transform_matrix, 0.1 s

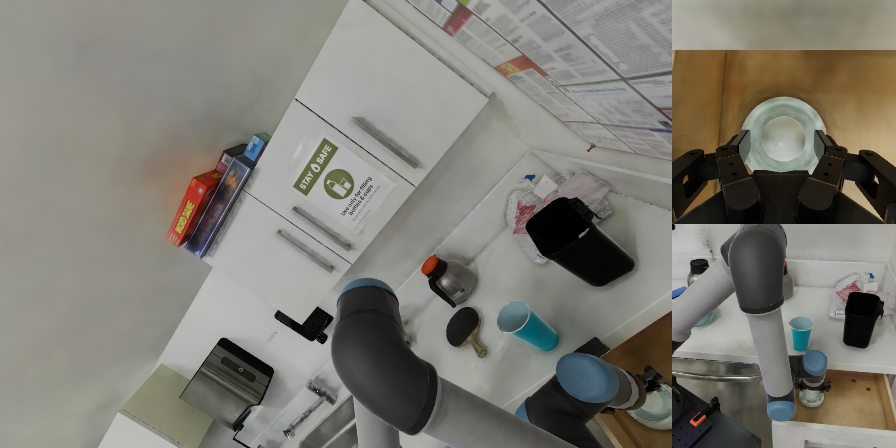R 456 -275 -111, 37 19 -91, 46 -89 0, 62. Camera 24 -656 687, 66 75 -8, 39 -43 -82
matrix: 0.809 0.460 0.366 0.456 0.419 -0.888 0.191 -0.275 0.413 -0.002 -0.911 -0.111; gripper: 0.062

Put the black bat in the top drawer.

matrix: 0.808 0.460 0.367 0.444 0.419 -0.888 0.190 -0.279 0.413 0.001 -0.911 -0.079
